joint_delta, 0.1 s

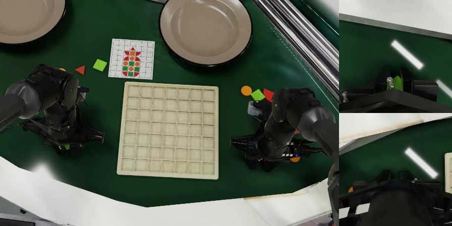R joints 14 108 -55 6 59 11, 237 -218 15, -28 -1 -96, -1 100 0, 18. L joints -19 103 -51 -6 60 -15, 212 205 16, -25 1 -97, 0 100 1, 17. Camera -7 -1 865, 37 0 -93, 12 -99 5

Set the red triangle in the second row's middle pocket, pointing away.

R484543433493518495499 L515550440500524515500
